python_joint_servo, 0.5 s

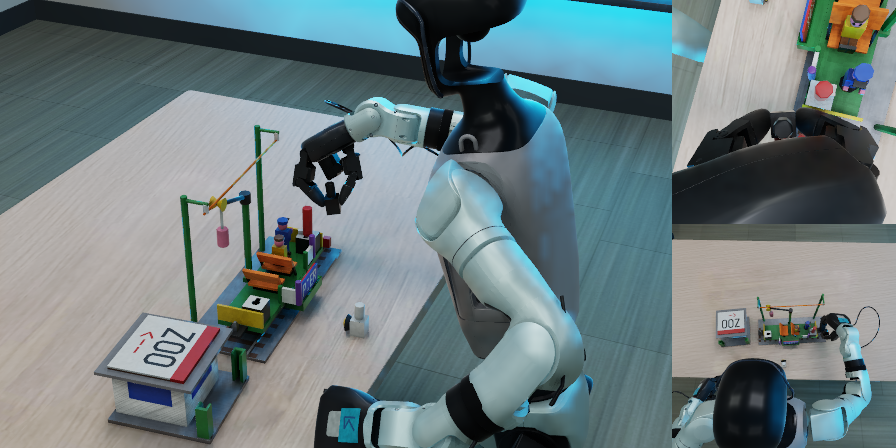R joints -30 -47 8 4 -30 10 39, 301 -196 112, -27 33 -91, 93 32 -16, 21, tips -11 67 125, -10 96 123, -47 42 56. L joints 46 41 7 -9 7 -31 0, 61 185 58, -7 -82 -57, 100 -7 -1, 28, tips 11 62 126, 11 97 129, 46 40 54. Camera -291 1056 861, 37 -79 -50, -91 -42 0
right.servo_j([-0.522, -0.823, 0.148, 0.072, -0.526, 0.170, 0.689])
right.gripper.move(0.021)
right.move_thumb(-0.011, 0.067, 0.125)
right.move_index(-0.010, 0.096, 0.123)
right.move_middle(-0.047, 0.042, 0.056)
left.servo_j([0.795, 0.720, 0.115, -0.152, 0.115, -0.548, -0.007])
left.gripper.move(0.028)
left.move_thumb(0.011, 0.062, 0.126)
left.move_index(0.011, 0.097, 0.129)
left.move_middle(0.046, 0.040, 0.054)

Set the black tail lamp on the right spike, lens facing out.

right.servo_j([-0.560, -0.707, 0.177, 0.178, -0.633, 0.278, 0.505])
right.gripper.move(0.000)
left.gripper.move(0.034)
left.move_index(0.011, 0.096, 0.129)
